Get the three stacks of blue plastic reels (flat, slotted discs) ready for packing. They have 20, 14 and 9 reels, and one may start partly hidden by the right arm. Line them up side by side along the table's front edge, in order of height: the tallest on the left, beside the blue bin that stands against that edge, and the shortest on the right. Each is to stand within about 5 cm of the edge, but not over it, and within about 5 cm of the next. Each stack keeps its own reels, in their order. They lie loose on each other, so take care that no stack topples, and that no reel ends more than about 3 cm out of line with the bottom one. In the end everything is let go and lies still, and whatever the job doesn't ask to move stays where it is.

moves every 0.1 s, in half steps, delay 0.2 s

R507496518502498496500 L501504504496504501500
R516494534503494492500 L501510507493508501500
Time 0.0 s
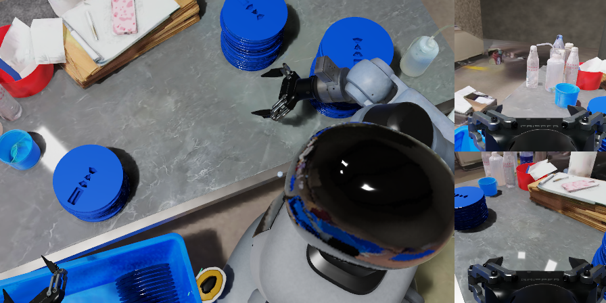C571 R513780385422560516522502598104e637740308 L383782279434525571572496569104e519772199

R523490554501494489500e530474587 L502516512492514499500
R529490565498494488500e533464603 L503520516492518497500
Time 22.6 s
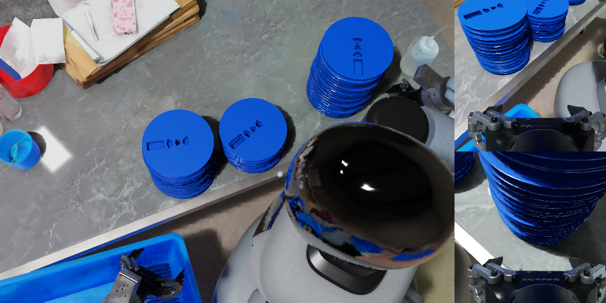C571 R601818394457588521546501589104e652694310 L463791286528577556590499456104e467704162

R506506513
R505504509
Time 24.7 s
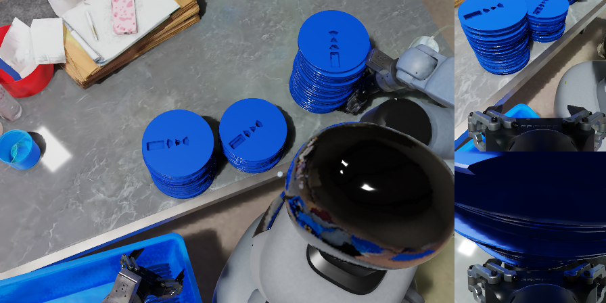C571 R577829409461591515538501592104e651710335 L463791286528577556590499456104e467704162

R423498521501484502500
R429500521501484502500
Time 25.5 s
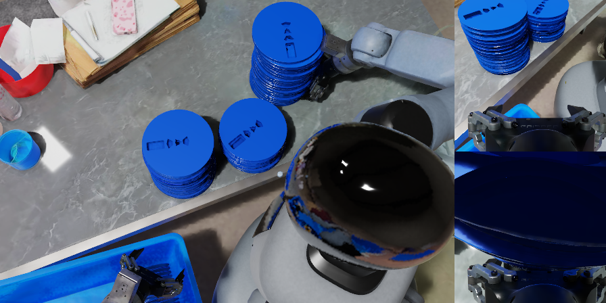C571 R548829418459591507518500598104e642715362 L463791286528577556590499456104e467704162

R428500514498484501500e454488579
R427500513501484502500e450480580
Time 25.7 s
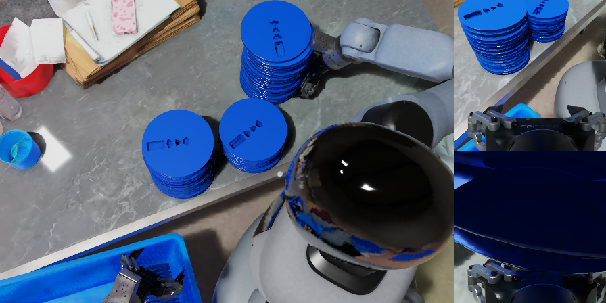C571 R541829419458591505513501599104e638715369 L463791286528577556590499456104e467704162

R428500511503484500500
R428500509500484500500
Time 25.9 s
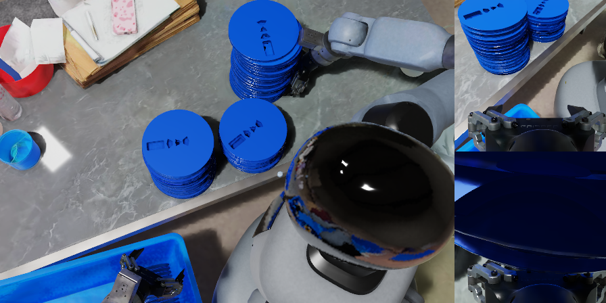C571 R534829420458591503508501600104e633714376 L463791286528577556590499456104e467704162

R429498506500484500500
R427498504500484500500
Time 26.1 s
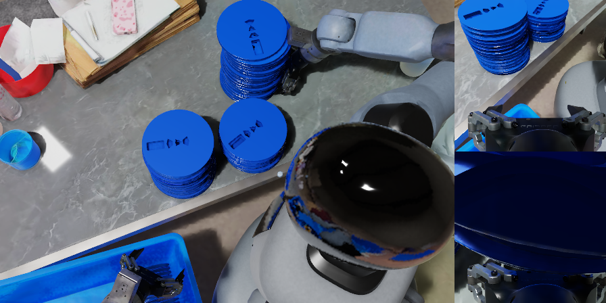C571 R527829421458591500502501600104e628713383 L463791286528577556590499456104e467704162

R426498500500484500500e444504548
R425498498500484500500e449518536
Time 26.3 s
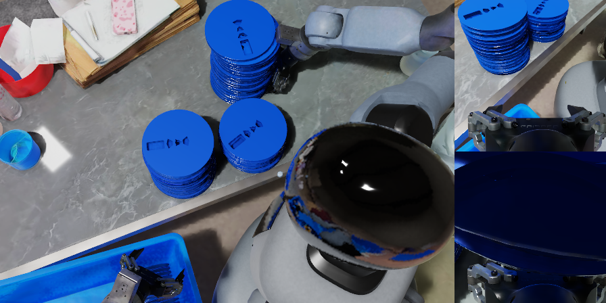C571 R521829421458591498498501600104e624713387 L463791286528577556590499456104e467704162

R426498497501484502500
R422498495500484503500
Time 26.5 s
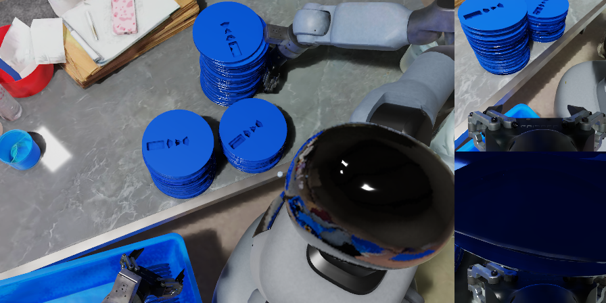C571 R513829420459591495490501600104e617715392 L463791286528577556590499456104e467704162

R423498490498484501500
R421498488500484503500
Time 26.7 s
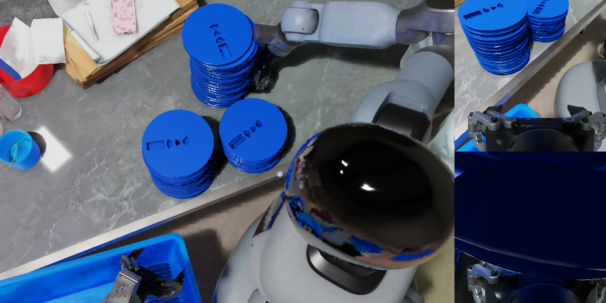C571 R506829420459591493484501599104e613720393 L463791286528577556590499456104e467704162

R421498488500484503500
R423498487498484501500
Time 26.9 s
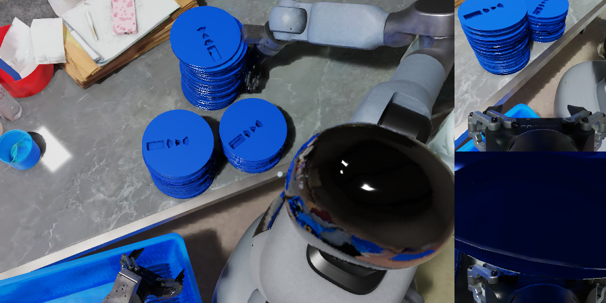C571 R498829419459591490479501598104e608725394 L463791286528577556590499456104e467704162

R423498487500484500500
R425498486501484502500
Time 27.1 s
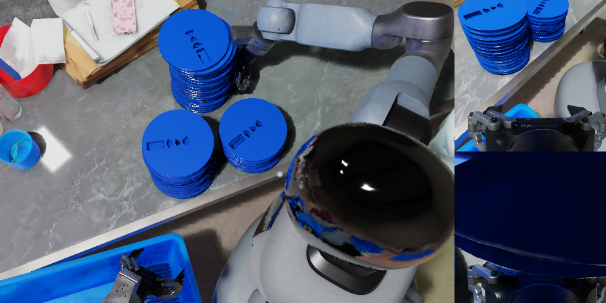C571 R491829417460591488473501596104e602730395 L463791286528577556590499456104e467704162

R425498483500482503500e435524513
R425498483498482501500e429520513
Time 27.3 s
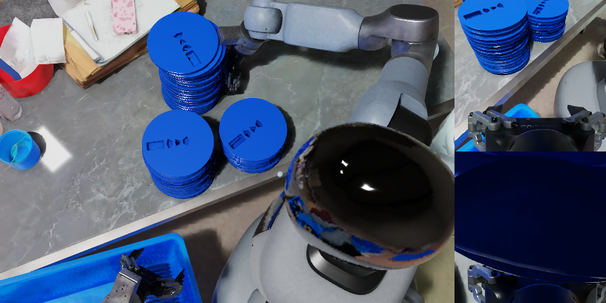C571 R484829416461591486467500594104e596733396 L463791286528577556590499456104e467704162

R425498483500482500500
R423498481500482500500
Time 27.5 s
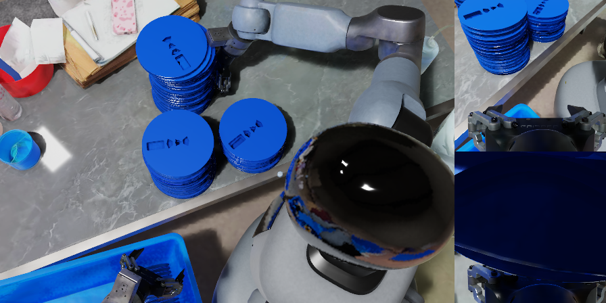C571 R477829414462591483461501592104e589735397 L463791286528577556590499456104e467704162

R426498479498480501500
R425498480500480503500
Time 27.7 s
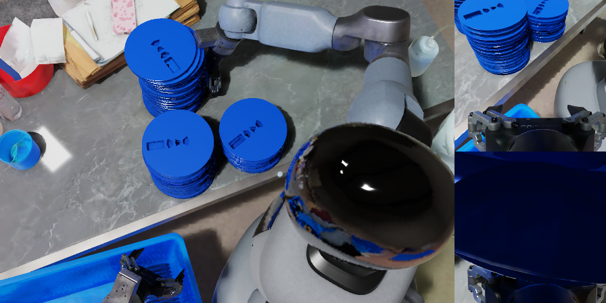C571 R470829412463591481455501589104e582737398 L463791286528577556590499456104e467704162

R428502477500480500500
R430502473500480500500
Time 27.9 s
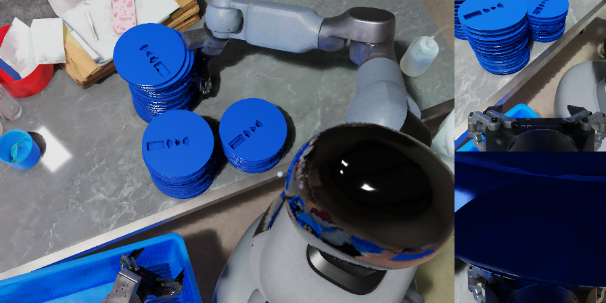C571 R463829410464591478449501586104e574739398 L463791286528577556590499456104e467704162

R429500469498478501500
R431500469500478500500
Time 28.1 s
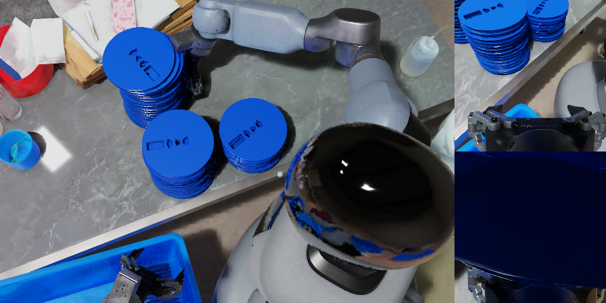C571 R456829408466591475442501582104e567740398 L463791286528577556590499456104e467704162

R433498465500478500500
R435498461500476500500
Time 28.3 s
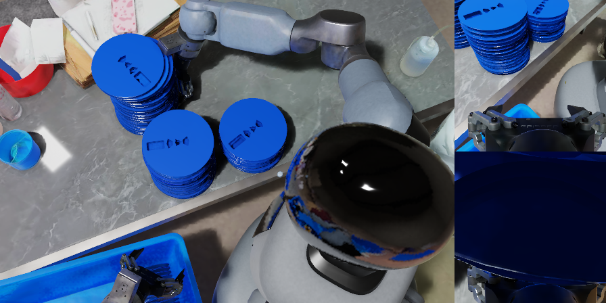C571 R450829405468591472436501577104e559740397 L463791286528577556590499456104e467704162

R438500458500476500500
R440500454500476500500
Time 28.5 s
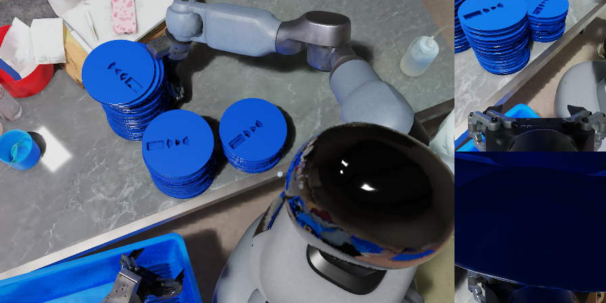C571 R444829401470591470430501571104e550740396 L463791286528577556590499456104e467704162

R444502450500474500500
R447502448500472500500
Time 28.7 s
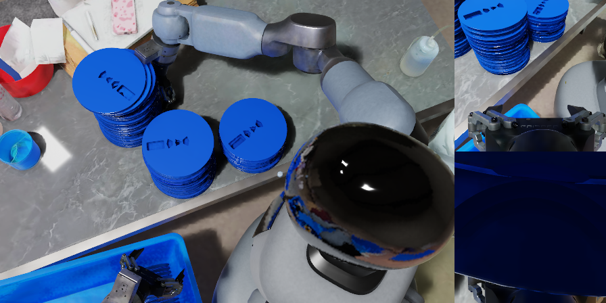C571 R438829397473591467424500565104e543740394 L463791286528577556590499456104e467704162

R452502444499472498500
R455502444499474498500
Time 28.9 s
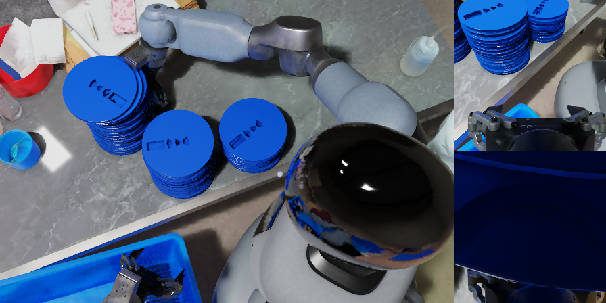C571 R432829391476591465417500556104e535739391 L463791286528577556590499456104e467704162

R459502440500472500500
R464502436500472500500
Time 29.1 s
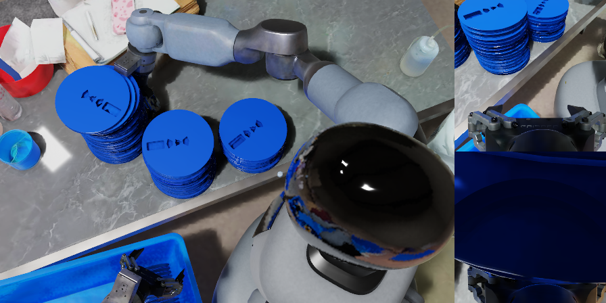C571 R428829386480590462412501548104e527738388 L463791286528577556590499456104e467704162

R471502432500472500500
R473502431500472500500
